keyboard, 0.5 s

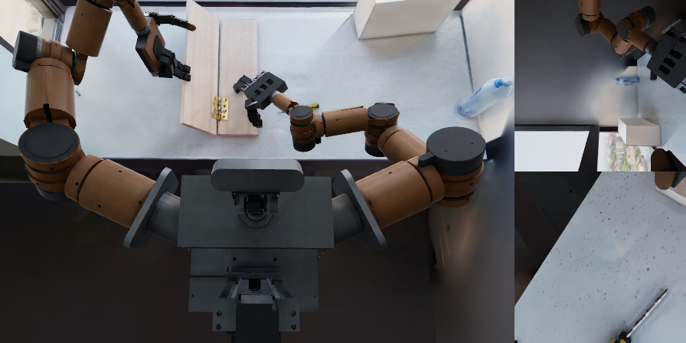R 21 1223 539, 16 89 -42, -5 -41 -91, 150, tips -94 -45 167, -184 -202 103, -162 -227 95, -37 -90 43, -19 -109 35. L -213 980 678, 98 6 17, 7 75 -66, 151, tips -95 46 167, -182 207 116, -158 231 112, -37 91 42, -19 109 35. Camera 1267, 1 97 23, 100 -1 0

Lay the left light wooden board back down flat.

L> a17 f19 w1 j1
